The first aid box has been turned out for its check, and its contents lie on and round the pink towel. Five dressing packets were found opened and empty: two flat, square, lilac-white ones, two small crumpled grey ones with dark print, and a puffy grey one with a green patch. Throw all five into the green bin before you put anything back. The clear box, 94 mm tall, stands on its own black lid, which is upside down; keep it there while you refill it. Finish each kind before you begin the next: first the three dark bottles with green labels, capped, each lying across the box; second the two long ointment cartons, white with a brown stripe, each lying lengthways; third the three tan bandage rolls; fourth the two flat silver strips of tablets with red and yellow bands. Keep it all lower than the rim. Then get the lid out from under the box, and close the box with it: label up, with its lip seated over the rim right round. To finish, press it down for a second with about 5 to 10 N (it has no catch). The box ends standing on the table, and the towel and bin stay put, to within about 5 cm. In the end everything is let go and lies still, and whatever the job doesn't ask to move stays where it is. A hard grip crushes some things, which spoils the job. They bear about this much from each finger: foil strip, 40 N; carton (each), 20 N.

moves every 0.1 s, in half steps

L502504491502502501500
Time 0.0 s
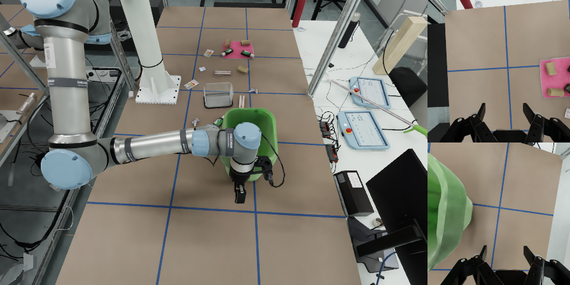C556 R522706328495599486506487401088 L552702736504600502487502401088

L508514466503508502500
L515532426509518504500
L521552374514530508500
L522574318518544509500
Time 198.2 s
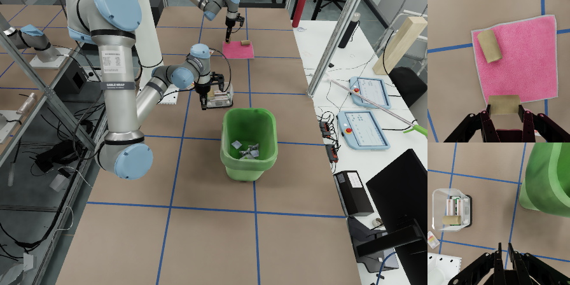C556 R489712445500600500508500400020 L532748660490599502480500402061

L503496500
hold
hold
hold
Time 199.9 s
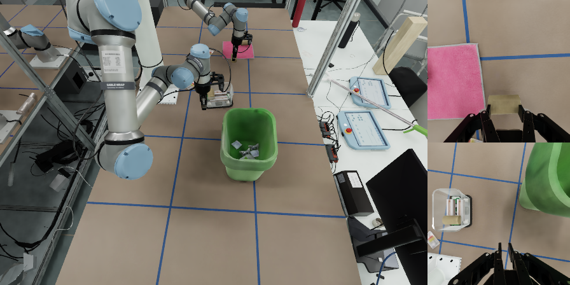C556 R489712445500600500508500400020 L539747597491600503490502401061

L460458234500486500490
L465466298500490500490
L445444248500486500490
L454454307500490500490
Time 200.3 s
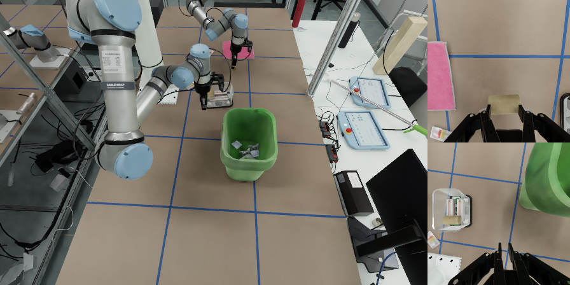C556 R489712445500600500508500400020 L535743569491600502495501400061

L431432260500488500490
L409410232500486500490
L421424280500488500490
L404406266499486502490
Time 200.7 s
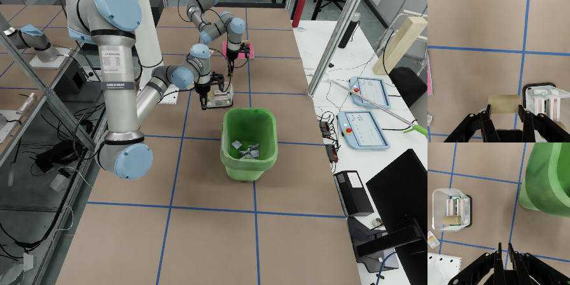C556 R489712445500600500508500400020 L527734540491600501500501400061

L398396274497486500490
L418416325499488502490
L413412334497488500490
L422420360499490502490
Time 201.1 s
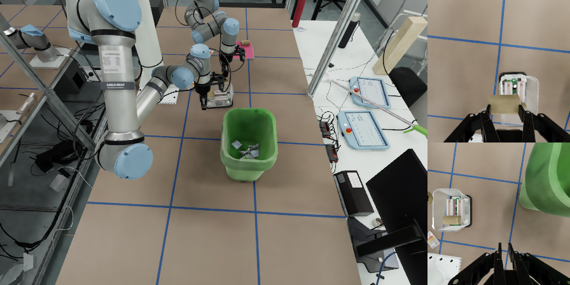C556 R489712445500600500508500400020 L516723517490600500505500400061

L435434390499492502490
L453452423
L470470453
L483486475
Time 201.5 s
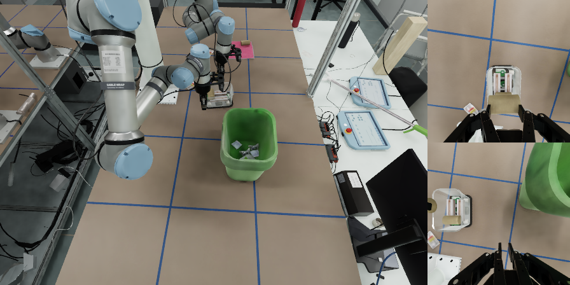C556 R489712445500600500508500400020 L510716506490599499507500400061

L491494488
L495498494
hold
hold
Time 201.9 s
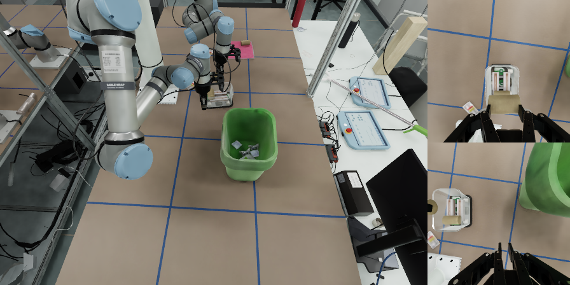C556 R489712445500600500508500400020 L509715505490599499508500400061

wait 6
L502514501
L502526501
L502538501
L500546503
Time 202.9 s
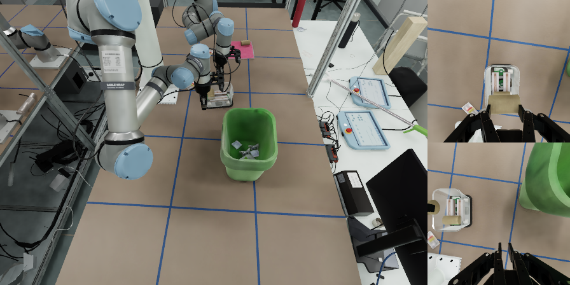C556 R489712445500600500508500400020 L510718505490599499508500400061

L500548503
L499548502
L499548502
L499550502
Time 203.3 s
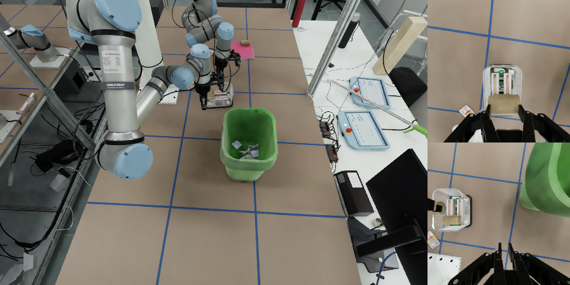C556 R489712445500600500508500400020 L510723505490599499508500400061

L499550502
L499552502
L499552502
L500550500
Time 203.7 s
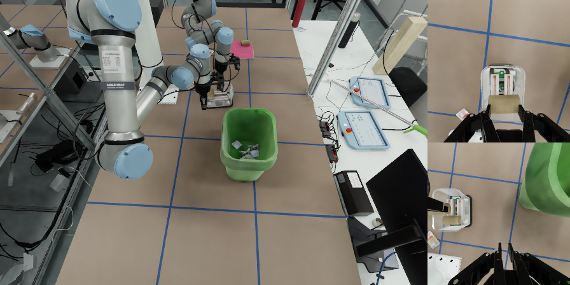C556 R489712445500600500508500400020 L510729505490599499508500400061

L500550500
L500550500
L499552502
L499552502
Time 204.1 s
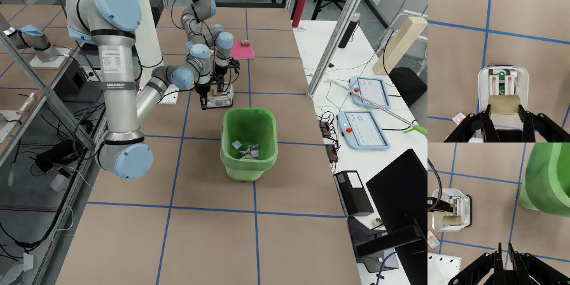C556 R489712445500600500508500400020 L510735505490599499508500400061

L499552502
L499550502
L499544502
L499538502
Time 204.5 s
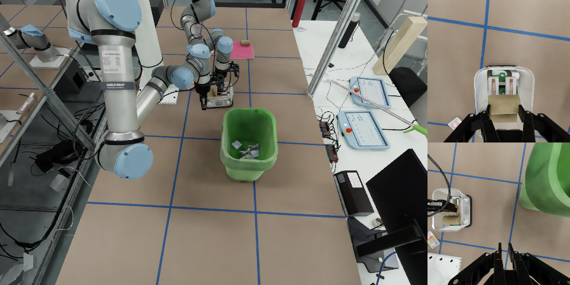C556 R489712445500600500508500400020 L510740505490599499508500400061

L499530502
L499524502
L499518502
L499514502
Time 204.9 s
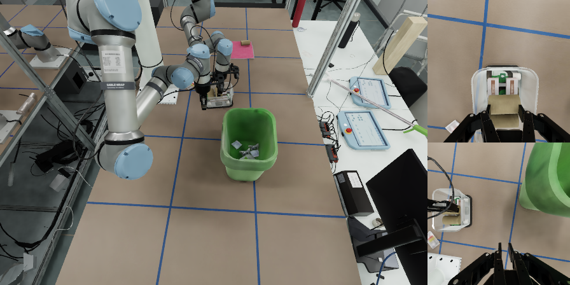C556 R489712445500600500508500400020 L510743505490599499508500400061

L499510502
L499506502
L499504502500500500517
L499502502500502500517
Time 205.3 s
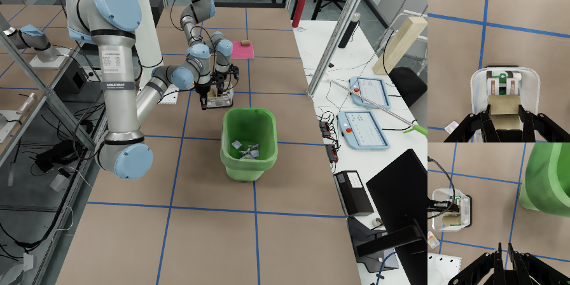C556 R489712445500600500508500400020 L510744505490599499508500400061

L499500502500502500517
L500498500500502500517
L500498500500500500514
L500496500
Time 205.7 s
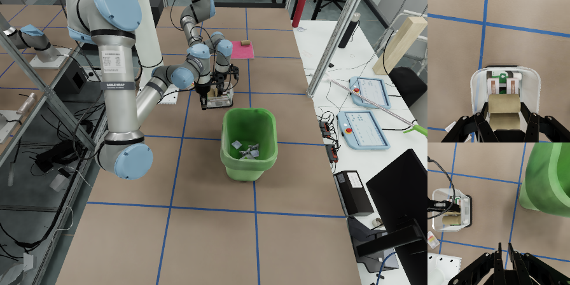C556 R489712445500600500508500400020 L510744505490599499507500400078

L500484500
L500472500
L500460500
L501454498
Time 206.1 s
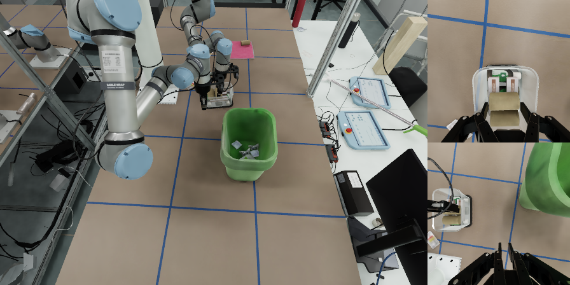C556 R489712445500600500508500400020 L509742505490599499507500400078

L503448500
L502458497
L502456497498500499510
L502454494498500499510
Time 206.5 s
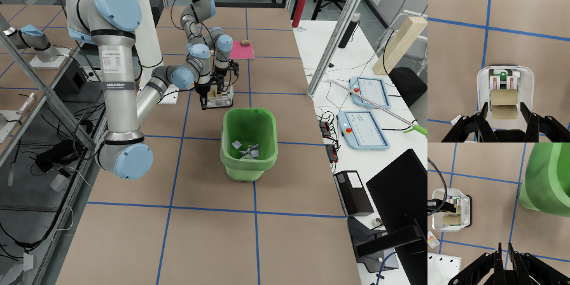C556 R489712445500600500508500400020 L509737506490599499507500400078

L504450495498500499510
L504446495500500500510
L502444497
L502444497
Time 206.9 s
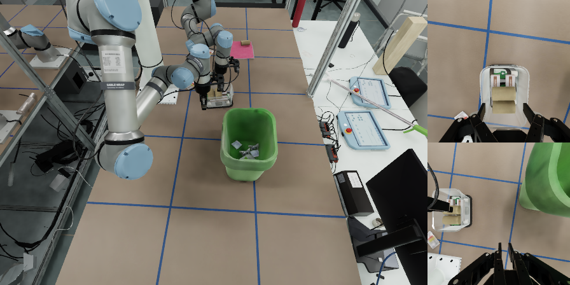C556 R489712445500600500508500400020 L509732506490599500507500400088

L501442496
L501454496
L501466496
L502478497
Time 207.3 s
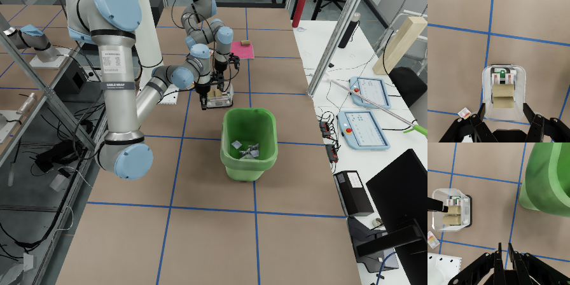C556 R489712445500600500508500400020 L509727506490599500507501400088

L504486495
L504490495
L502494497
hold
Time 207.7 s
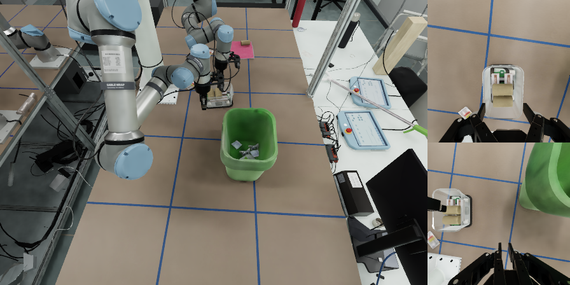C556 R489712445500600500508500400020 L510725505490599499507500400088

hold
hold
L500504500
L500504500
L500504500
L499504502
L499504502
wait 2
L509508512500496500500
L538522546501484498500
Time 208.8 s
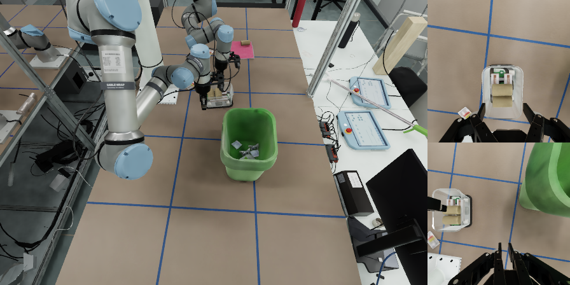C556 R489712445500600500508500400020 L510726505490599499508500400088

L583544596505466496500
L635564661508444496500
L681580730510422493500
L653566700509434494500
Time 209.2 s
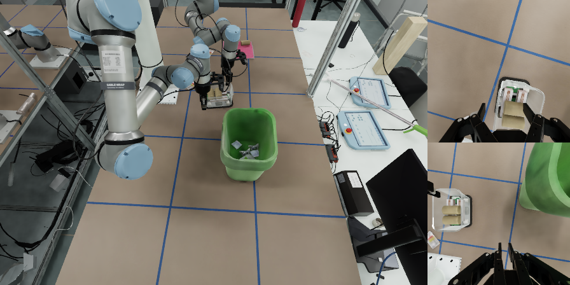C556 R489712445500600500508500400020 L523733522491600501527503404088

L674568753509420494500
L629546692506440495500
L652548756506422495500
L613534700504438495500
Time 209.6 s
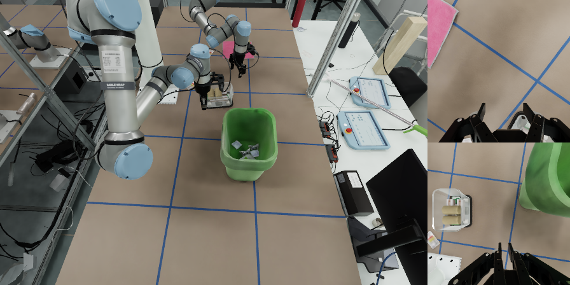C556 R489712445500600500508500400020 L541740548493600502554505416088

L635534771505418494500
L601522714504436495500
L616520787505416494500
L587512723504436495500
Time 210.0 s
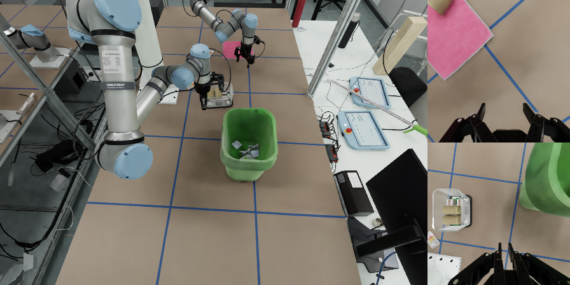C556 R489712445500600500508500400020 L555744577495600502577505436088

L592508789502418494500
L567502723502436494500
L564498781500420493500
L544494714501440496500
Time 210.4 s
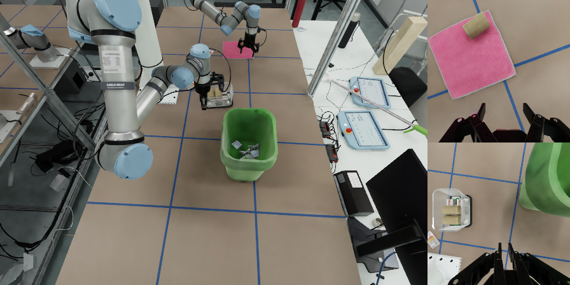C556 R489712445500600500508500400020 L565746608497600502593504462088

L538488759499426494500
L527482781499420494500
L517484726499434494500
L508480729496432495500
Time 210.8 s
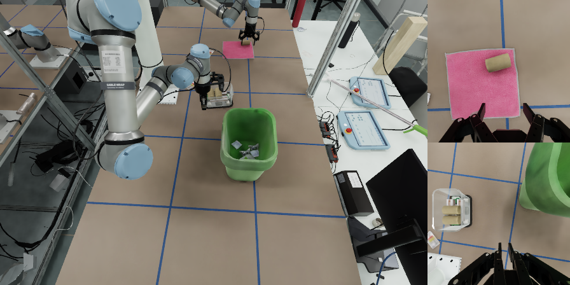C556 R489712445500600500508500400020 L569744638498600502600502492088

L496480701496440495500
L493482664498452496500
L493486614498466496500
L495490568498480499500
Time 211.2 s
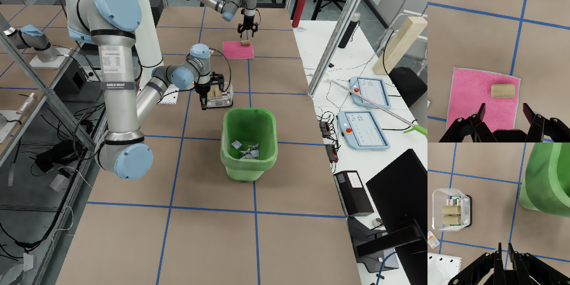C556 R489712445500600500508500400020 L568743659500600501599500513088

L498492536498490499500
L500494517
L500494507
L500496503
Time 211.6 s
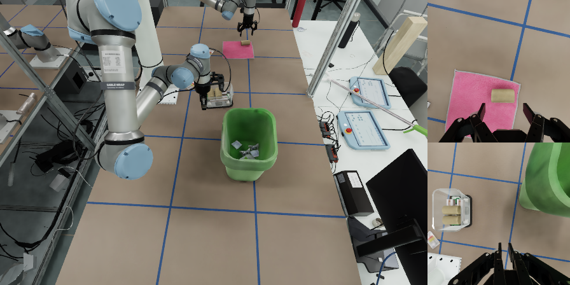C556 R489712445500600500508500400020 L568742662500600500599500516088

hold
hold
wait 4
L501512498
L501524498500504500500
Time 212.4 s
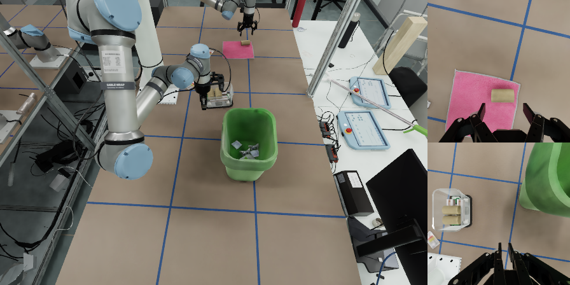C556 R489712445500600500508500400020 L568742662500600500599500516088

L500536497
L500546497502506501500
L500548497502506501500
L500550497500506500500
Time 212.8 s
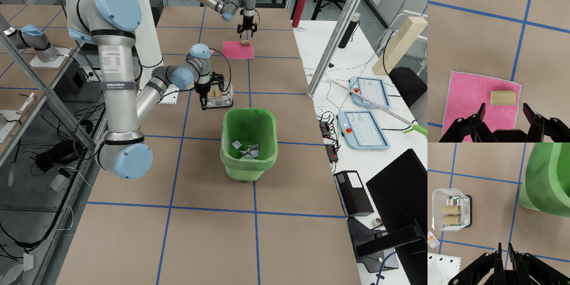C556 R489712445500600500508500400020 L568747662500600500599500514088

L500550497
L498548499
L498538499
L500532500
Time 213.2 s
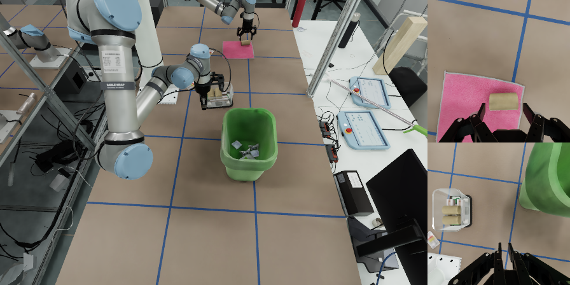C556 R489712445500600500508500400020 L568752662501600500599500512088

L500528500
L500524500
L500522500
L498518499
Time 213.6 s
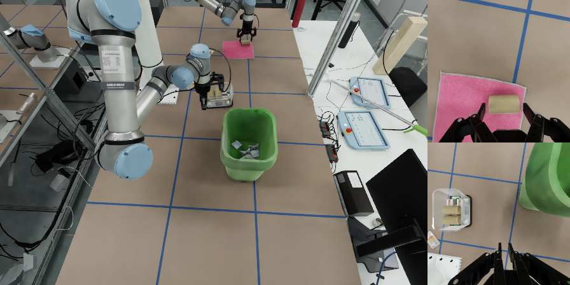C556 R489712445500600500508500400020 L568754662501600500599499512088

L500514497
L500510497502500501462
L501506498502500501462
L500504500502498501462
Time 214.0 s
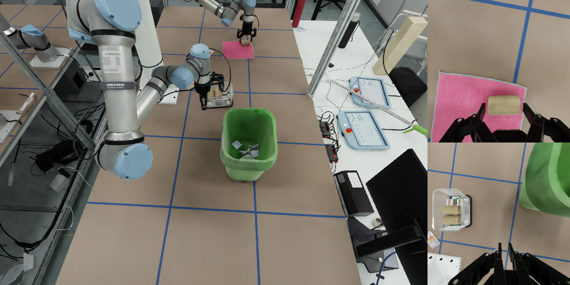C556 R489712445500600500508500400020 L568755662500600500599500512083

hold
L499504502500498500472
L500504500500496500486
L498502499500496500489
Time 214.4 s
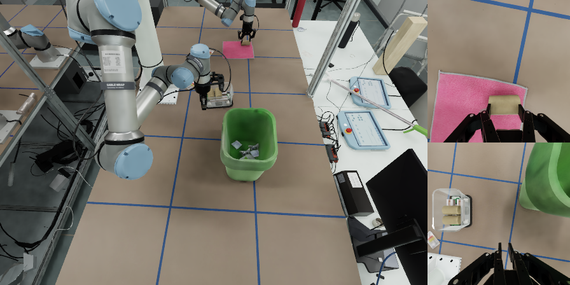C556 R489712445500600500508500400020 L568756662500600500599500513061

L498502499500496500489
L498488499500498500489
L498476499
L498464499
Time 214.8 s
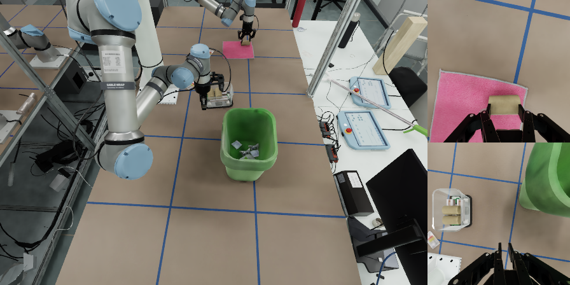C556 R489712445500600500508500400020 L568755661500600500599500515061

L499454502
L500450503
L500450503
L500460503
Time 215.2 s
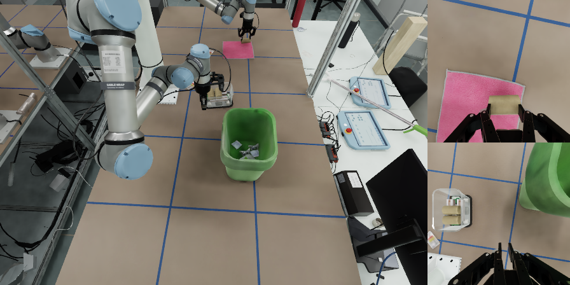C556 R489712445500600500508500400020 L568750661500600500599500515061

L500472503
L502482501
L502490501
L502492501
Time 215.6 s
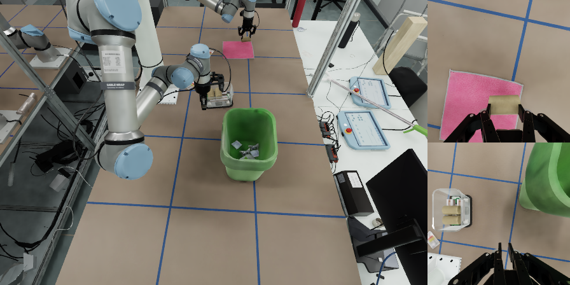C556 R489712445500600500508500400020 L568748661500600500599500514061

L500494503
L500496503
hold
hold
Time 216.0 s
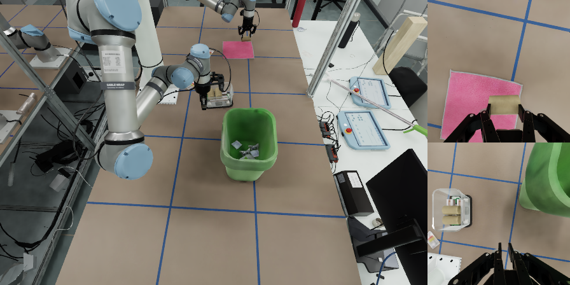C556 R489712445500600500508500400020 L568747662500600500599500514061

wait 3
L502502487500504500490
L508504456500514500490
L513506405503528500490
L516508340504546501490
L513506273504564501490
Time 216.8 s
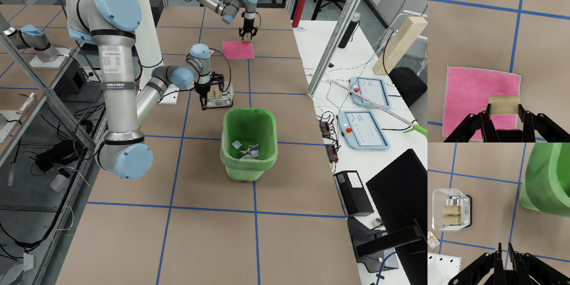C556 R489712445500600500508500400020 L569747652500600501600500504061

L505502210506582502490
L499500258503568502490
L482494221503580502490
L481494293502560501490
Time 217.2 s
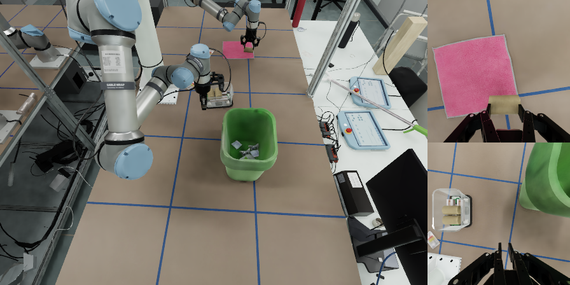C556 R489712445500600500508500400020 L570747621500600502596501474061

L461486240502574501490
L466488301502556501490
L441478240502572501490
L450480299502556501490
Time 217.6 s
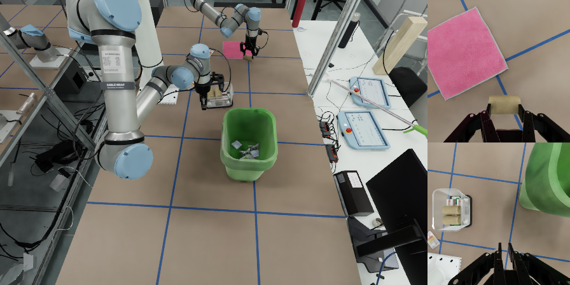C556 R489712445500600500508500400020 L565746594500600503586501449061

L422466241502574501490
L436472301502558501490
L405456251500574503490
L422464309499556502490
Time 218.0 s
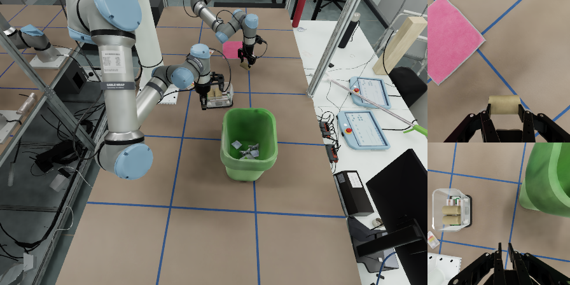C556 R489712445500600500508500400020 L557742567501600503569502428061

L393446264499570502490
L414456320499554502490
L387438285499566502490
L365422269497574500490
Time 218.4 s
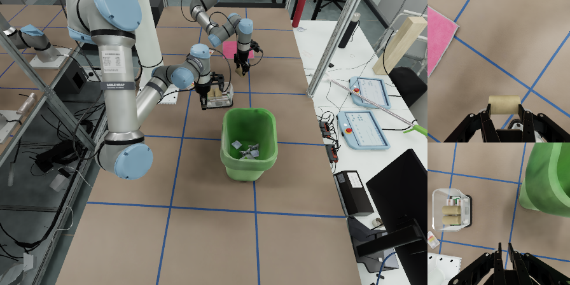C556 R489712445500600500508500400020 L546736543501600502548502412061

L387434313497560500490
L375424309497562500490
L377422323497560500490
L383424339497554500490
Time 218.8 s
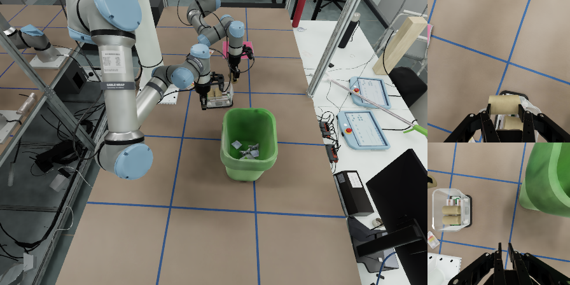C556 R489712445500600500508500400020 L531727519501600501524501403061

L403436372497544500490
L432454413499530502490
L458472449499518502490
L477484473500510500490
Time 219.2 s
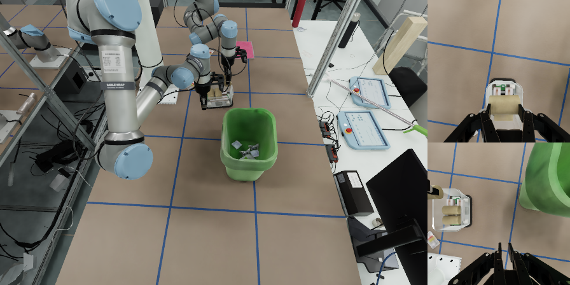C556 R489712445500600500508500400020 L522721507500600500509500400061

L488492486
L493496492
L496498495
L496498495
